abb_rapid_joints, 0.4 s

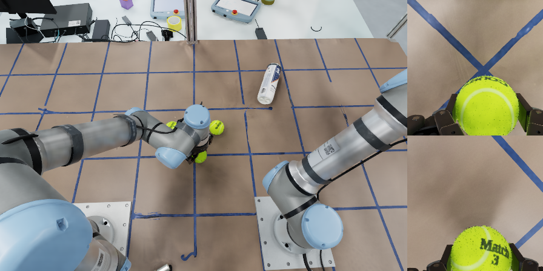R joints 27 -56 86 -121 -89 -108, 429 -912 56, 0 0 -100, 72 -70 0, 63. L joints -127 -102 -122 -46 90 -83, 295 -22 49, -1 0 -100, 71 -71 -1, 64. Camera -27 -24 888, 44 -2 -90, -4 -100 1
T_ROB_R: MoveAbsJ [27.4,-55.8,86.2,-120.8,-89.0,-107.8], vmax, fine, tool0;
T_ROB_R: g_MoveTo 63.5;
T_ROB_L: MoveAbsJ [-127.4,-102.5,-122.0,-45.7,90.5,-83.0], vmax, fine, tool0;
T_ROB_L: g_MoveTo 63.8;

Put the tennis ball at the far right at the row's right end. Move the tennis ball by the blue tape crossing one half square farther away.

T_ROB_R: MoveAbsJ [27.4,-56.6,85.6,-119.4,-89.0,-107.8], vmax, fine, tool0;
T_ROB_R: g_MoveTo 24.4;
T_ROB_L: MoveAbsJ [-127.4,-101.3,-121.3,-47.4,90.5,-83.0], vmax, fine, tool0;
T_ROB_L: g_MoveTo 24.1;
